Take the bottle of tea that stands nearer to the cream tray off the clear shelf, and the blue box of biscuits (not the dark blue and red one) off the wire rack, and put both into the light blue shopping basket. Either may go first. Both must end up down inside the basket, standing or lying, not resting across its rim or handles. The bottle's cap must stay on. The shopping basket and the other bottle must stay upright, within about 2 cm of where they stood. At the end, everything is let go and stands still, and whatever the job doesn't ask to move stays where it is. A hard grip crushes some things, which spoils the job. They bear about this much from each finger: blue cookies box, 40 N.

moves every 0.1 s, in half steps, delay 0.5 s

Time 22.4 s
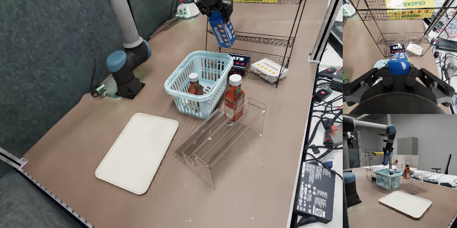C547 R529588451526591534580499440051

R491526502494500507490
R495516503
R497510503
R499508504
R499508504
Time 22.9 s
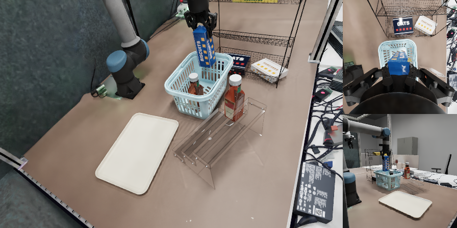C547 R515599448507599508580499440051

R499506504
R500504502
hold
hold
hold
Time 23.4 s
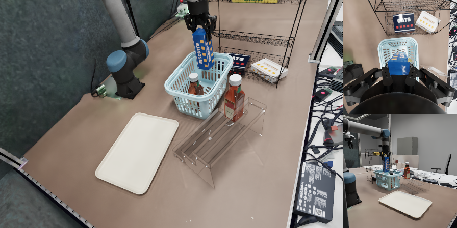C547 R514602448505600505580499440051

hold
R500512500
R500524500
R500562500
R500596498
R500636498
R500666498
R500670500
